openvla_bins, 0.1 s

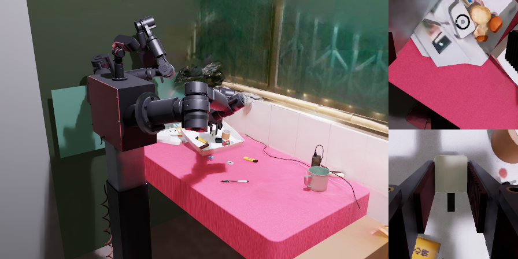R 120 15 2238, 0 59 81, 94 28 -21, 26. L -235 -280 2232, 22 83 52, 95 -7 -29, 86. Camera 861, 0 -94 -34

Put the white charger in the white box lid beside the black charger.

128 132 131 128 128 128 62 128 128 128 128 128 128 255
